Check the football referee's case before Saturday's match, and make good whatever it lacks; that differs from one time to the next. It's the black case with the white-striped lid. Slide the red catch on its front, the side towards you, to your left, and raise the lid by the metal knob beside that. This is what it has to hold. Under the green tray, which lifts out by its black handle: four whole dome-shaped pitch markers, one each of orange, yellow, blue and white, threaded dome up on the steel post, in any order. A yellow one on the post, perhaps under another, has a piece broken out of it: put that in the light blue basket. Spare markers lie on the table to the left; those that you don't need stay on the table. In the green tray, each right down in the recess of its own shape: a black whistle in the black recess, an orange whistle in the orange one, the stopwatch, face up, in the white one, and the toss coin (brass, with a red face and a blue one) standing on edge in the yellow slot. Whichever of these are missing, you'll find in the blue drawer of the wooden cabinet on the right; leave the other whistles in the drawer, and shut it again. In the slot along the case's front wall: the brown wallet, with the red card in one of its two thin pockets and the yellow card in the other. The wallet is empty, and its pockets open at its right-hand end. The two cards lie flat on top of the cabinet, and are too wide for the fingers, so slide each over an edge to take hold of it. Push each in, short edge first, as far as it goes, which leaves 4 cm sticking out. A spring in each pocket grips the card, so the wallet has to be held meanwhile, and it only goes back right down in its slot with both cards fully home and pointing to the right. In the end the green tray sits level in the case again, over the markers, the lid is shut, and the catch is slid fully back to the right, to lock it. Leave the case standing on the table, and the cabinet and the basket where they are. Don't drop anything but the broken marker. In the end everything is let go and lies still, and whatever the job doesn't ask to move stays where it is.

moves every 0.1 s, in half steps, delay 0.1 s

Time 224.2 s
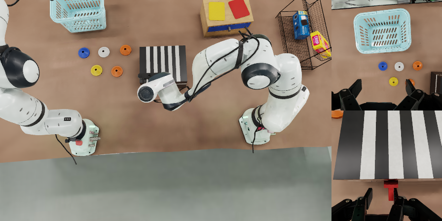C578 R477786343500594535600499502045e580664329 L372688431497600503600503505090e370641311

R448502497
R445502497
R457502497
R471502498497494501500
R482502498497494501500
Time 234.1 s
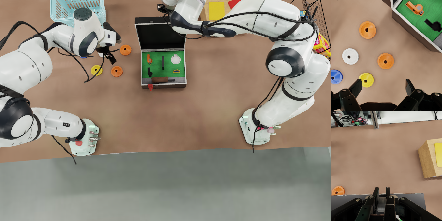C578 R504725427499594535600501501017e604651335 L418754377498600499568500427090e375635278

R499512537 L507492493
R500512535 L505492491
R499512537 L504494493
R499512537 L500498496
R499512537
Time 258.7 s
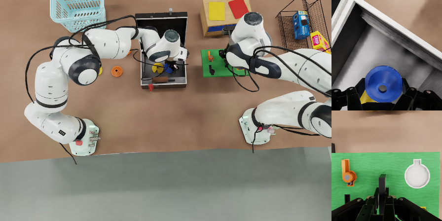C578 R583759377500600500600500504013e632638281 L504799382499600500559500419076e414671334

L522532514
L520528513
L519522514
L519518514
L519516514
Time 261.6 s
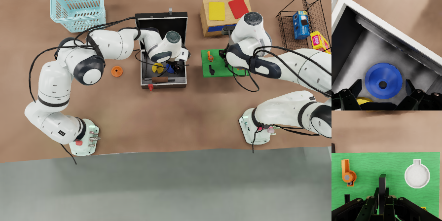C578 R583759377500600500600500504013e632638281 L506803384499600500557500418089e416675335

hold
L504482500
L504462500
L503428499
L500402496
L481398489
L460406485
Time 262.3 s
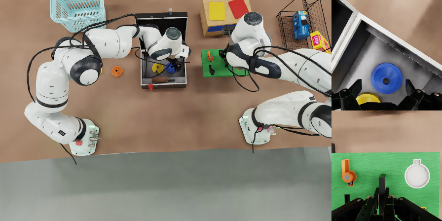C578 R583759377500600500600500504013e632638281 L506794386500600502558501418089e414671333

L433438483
L420466482
L434486481
L444494480
L458496481
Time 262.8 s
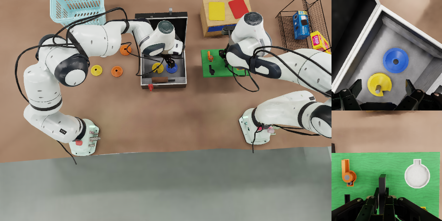C578 R583759377500600500600500504013e632638281 L495784385498600501558502419089e406661329

L464496483
L469494486
L482494487
L488494488
L495494490
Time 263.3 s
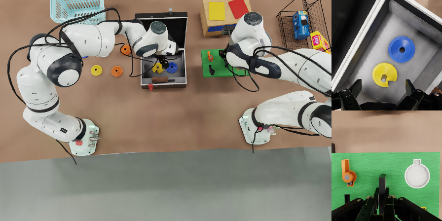C578 R583759377500600500600500504013e632638281 L487784384498600501558502419089e402657327

L495494490
L494494491
L493494493
L494492494
L501492494
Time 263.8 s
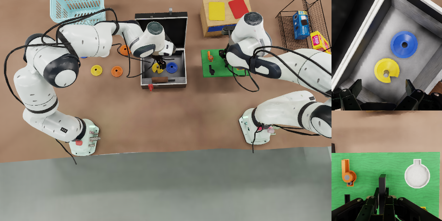C578 R583759377500600500600500504013e632638281 L483784384498600501558502419089e400655326

L509494494
L513494494
L516494493
L512496496
L507498497
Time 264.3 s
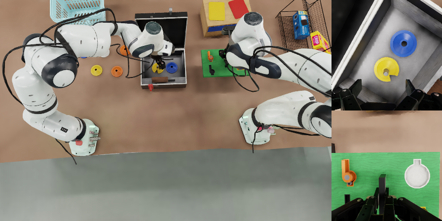C578 R583759377500600500600500504013e632638281 L483784383499600500558501418089e399655326

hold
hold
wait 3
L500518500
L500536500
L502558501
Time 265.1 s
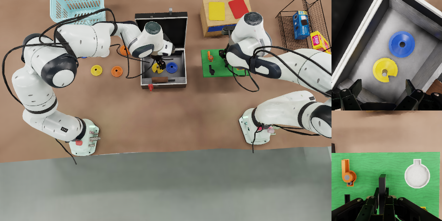C578 R583759377500600500600500504013e632638281 L484784382500600500558500418089e399655326

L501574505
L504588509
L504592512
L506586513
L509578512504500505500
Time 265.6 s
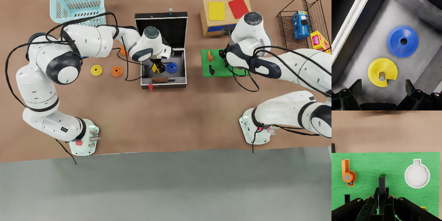C578 R583759377500600500600500504013e632638281 L483794381502600498557497418089e401658330

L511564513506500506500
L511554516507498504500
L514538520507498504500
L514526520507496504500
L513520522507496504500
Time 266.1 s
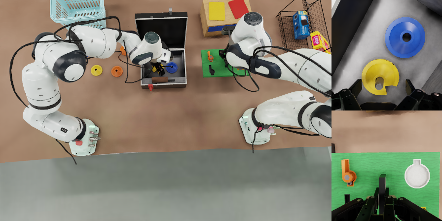C578 R583759377500600500600500504013e632638281 L482803380502600497556497417089e403662333

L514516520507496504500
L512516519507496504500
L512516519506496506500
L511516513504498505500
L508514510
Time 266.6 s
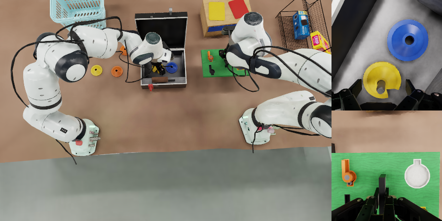C578 R583759377500600500600500504013e632638281 L483804382501600500557499418089e404663333

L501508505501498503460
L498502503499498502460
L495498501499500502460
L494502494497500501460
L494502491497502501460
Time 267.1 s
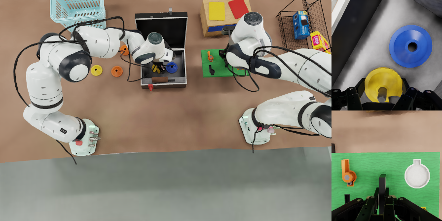C578 R583759377500600500600500504013e632638281 L485805384500600501558501418076e406665334

L494502491497502501460
L494502491497502501460
L494502491
L494502491
L494502491
L494502491
L494482491
L494460491
L495422492
L494382494
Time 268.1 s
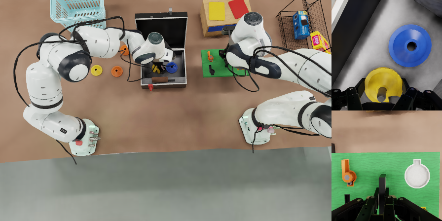C578 R583759377500600500600500504013e632638281 L485804384500600500558501418076e405664333

L493346493
L491322495
L491360495
L476378497
L463398496
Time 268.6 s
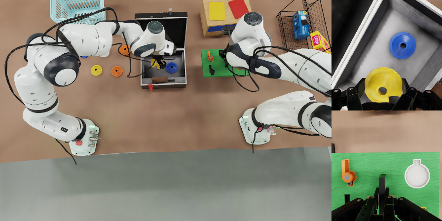C578 R583759377500600500600500504013e632638281 L484783384498600499558501418076e400655327

L439414496
L422422497
L409434496
L401444493
L399450492
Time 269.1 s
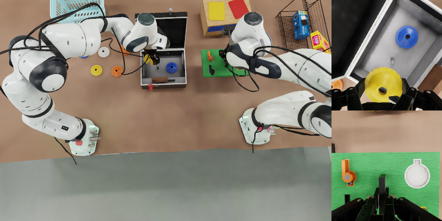C578 R583759377500600500600500504013e632638281 L474772384498600498558500418076e393648319

L399452492
L401452493505500496490
L402452496506500494490
L403454497508500495490
L402454499508500495490
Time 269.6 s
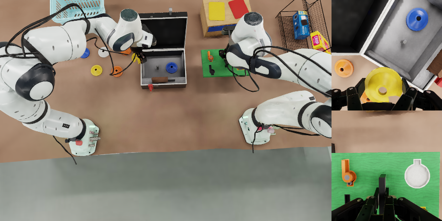C578 R583759377500600500600500504013e632638281 L456767384497600497558499418076e386642310

L401454501509500494490
L403454502509500494490
L403454506509500494490
L403454509509500494490
L405456517508500495490
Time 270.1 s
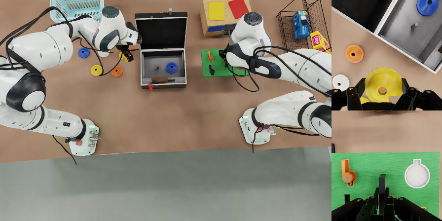C578 R583759377500600500600500504013e632638281 L439763384498600497558499418076e382638300

L407456523508500495490
L410456532507500497490
L416456538505502496490
L422456546505502496490
L429458555505502496490
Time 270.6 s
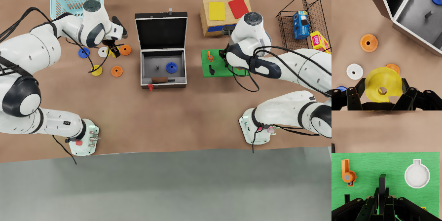C578 R583759377500600500600500504013e632638281 L421759390498600498558500418076e378637295

L438458567505500496490
L446456577
L451458587
L454464594
L453468600
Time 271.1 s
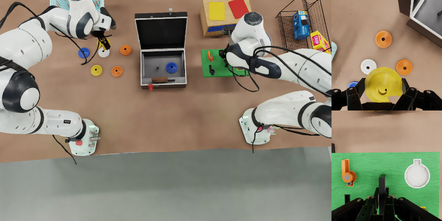C578 R583759377500600500600500504013e632638281 L410754400499600499559500419076e376637297

L452472602
L451472604
L451472606
L451470606
L451470606
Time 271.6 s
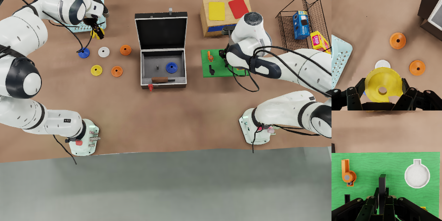C578 R583759377500600500600500504013e632638281 L401751414500600499559499419076e375639306

L449472607
L449476607
L448482609
L448488609
L448494609
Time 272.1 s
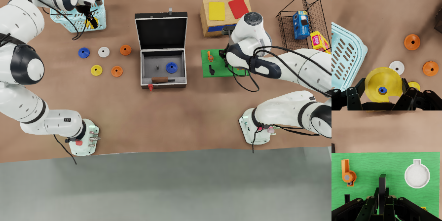C578 R583759377500600500600500504013e632638281 L392749429500600499559499419076e373644317

L448500609
L448504609
L448508609
L446508608
L448508604
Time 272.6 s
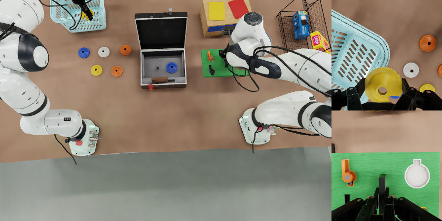C578 R583759377500600500600500504013e632638281 L383752444500600499559499419076e370651330

L461502584
L465498577
L469496570
L469492566
L470490561
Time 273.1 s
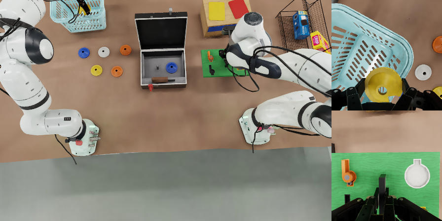C578 R583759377500600500600500504013e632638281 L377756455501600498559498419076e369659339

L476488551
L479488546
L479486541
L480486540
L479486539
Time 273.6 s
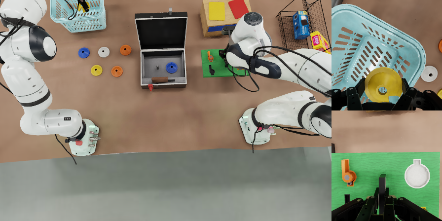C578 R583759377500600500600500504013e632638281 L375757460501600498559498419076e368664344

L479486539
L479488539
L479486534
L482484529
L485482524
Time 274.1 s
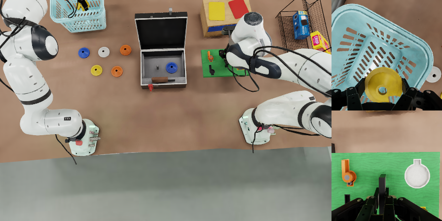C578 R583759377500600500600500504013e632638281 L373758463501600498559498419076e368667346

L487480520
L489480519
L491484515
L494490510
L497496505
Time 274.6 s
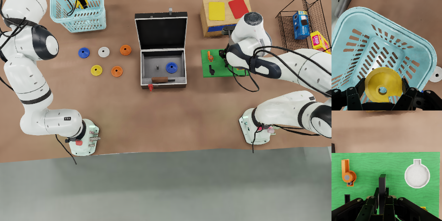C578 R583759377500600500600500504013e632638281 L372756465500600500558500418076e367668347

hold
hold
hold
hold
hold
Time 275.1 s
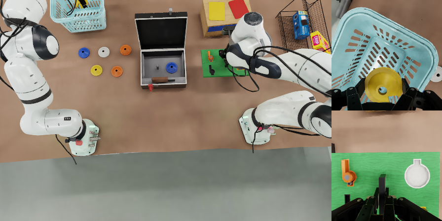C578 R583759377500600500600500504013e632638281 L371756466500600500558500418076e367669347

hold
L500500500500500500514
L500500500500500500514
L500500500500500500514
L500500500500500500509
hold
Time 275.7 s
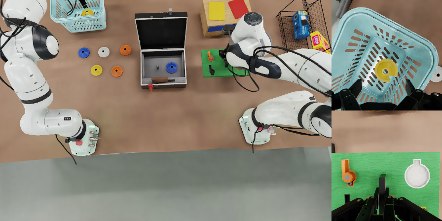C578 R583759377500600500600500504013e632638281 L371756466500600500558500418089e367669347

hold
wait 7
L504484490
L508470484
L516468458
L527470432
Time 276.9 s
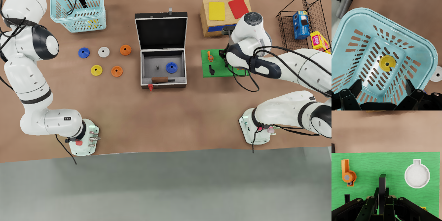C578 R583759377500600500600500504013e632638281 L371755466500600500558500418089e368668346

L537476408
L542484392
L544488386
L544490382
L542492381504494498500
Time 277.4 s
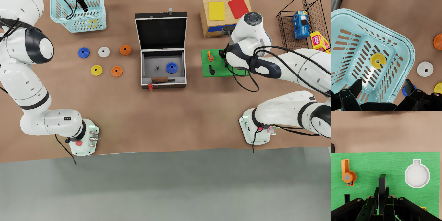C578 R583759377500600500600500504013e632638281 L376752455499600499555499417089e369659338

L543492379504494498500
L543496379504492498500
L545498380503492495500
L545512384505490496500
L543522388505490496500
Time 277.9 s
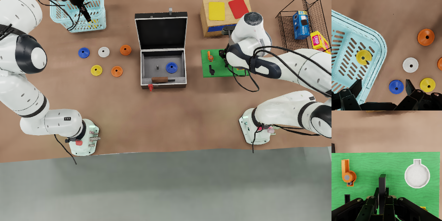C578 R583759377500600500600500504013e632638281 L383751438498600498554499416089e370648326

L539542395505490496500
L536556403505490496500
L531570416505490496500
L528576428505490496500
L525580436505492496500
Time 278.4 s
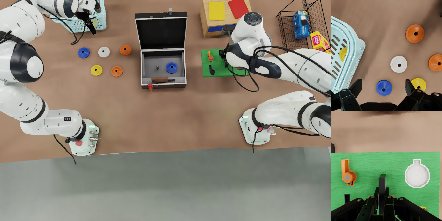C578 R583759377500600500600500504013e632638281 L388760424498600498554499416089e372644318

L525580440505492496500
L524582445505492496500
L524584449504490498500
L522588457504490498500
L517588464504492498500
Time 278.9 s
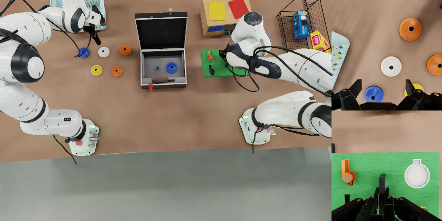C578 R583759377500600500600500504013e632638281 L391775416499600498554499416089e372644318

L514568473504492500500
L509560482504492500500
L506552487504492500500
L505548489504492500500
L504544490504492500500
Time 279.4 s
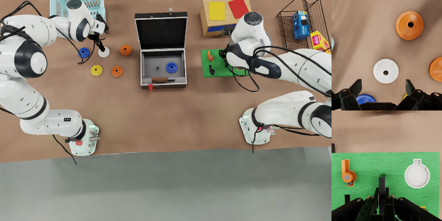C578 R583759377500600500600500504013e632638281 L393787413500600498555498416089e372647323

L502532492504492500500
L501526491504494500500
L500522493504494500500
L500522493504494500500
L500522493504492500500
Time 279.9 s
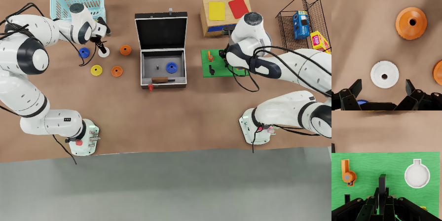C578 R583759377500600500600500504013e632638281 L393792413501600498555498416089e372649327

L500524493503492502500
L500524493505492503500
L500518493505494503500
L501510494504494500500
L501506494504492500500
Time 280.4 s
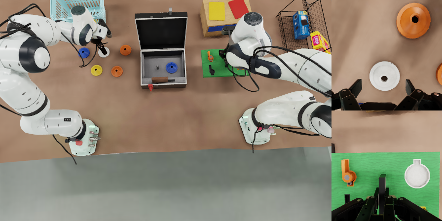C578 R583759377500600500600500504013e632638281 L393796412500600498555498416089e372650329

L501502494504492500500
L501502494504492500500
L501502494504492500500
L501502494504494500500
L501500491
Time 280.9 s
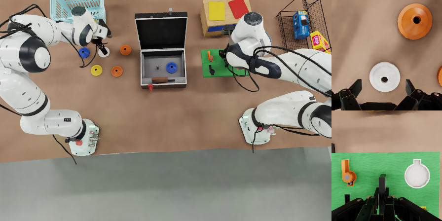C578 R583759377500600500600500504013e632638281 L393796413500600499556499417089e372650329

L500498493
L499494495
L497492498
L497492498
L497492498
